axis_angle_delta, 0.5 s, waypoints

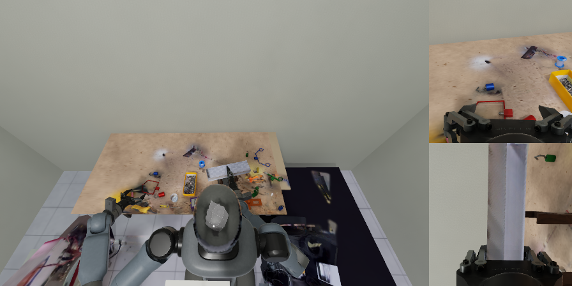R 488 -58 194, 96 22 -14, -13 -3 -99, 47. L 327 511 195, 79 -22 -58, -27 -96 0, 103. Camera -122 -9 1254, 62 3 -78, 1 -100 -3

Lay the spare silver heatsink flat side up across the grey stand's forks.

right position: 0.3 0.1 -1.4; rotation: 0.25 -0.96 -0.10 4.6; gripper: 0.3
left rotation: 0.73 0.45 -0.51 0.1
